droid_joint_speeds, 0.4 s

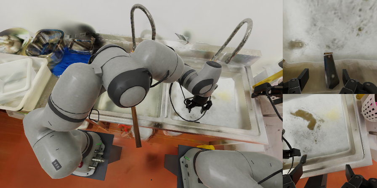R joints 6 -46 -37 -154 -27 116 0, 297 -501 482, 8 -2 -100, -21 -98 0, 85. L joints -40 50 -22 -90 -4 131 -54, 290 -303 216, -34 -11 -94, 2 -99 11, 68. Camera 6 0 1023, 40 6 -91, 14 -99 0

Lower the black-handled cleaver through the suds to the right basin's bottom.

[0.00, 0.00, 0.00, 0.00, 0.00, 0.00, 0.00, 0.04, -0.03, -0.44, 0.02, -0.38, 0.07, 0.18, -0.15, 0.22]
